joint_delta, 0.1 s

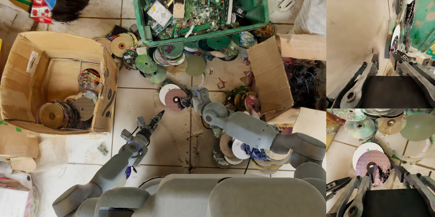R joints -36 66 -45 78 72 -20 28, 436 29 43, 43 35 -83, 36 -91 -19, 49. L joints 71 -52 18 -72 -118 -1 21, 351 143 28, 71 -50 -50, 41 -28 87, 28. Camera 136 131 1347, 18 1 -98, 0 -100 -1

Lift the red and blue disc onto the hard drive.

R499501499498498502499501 L500500500500500500500501
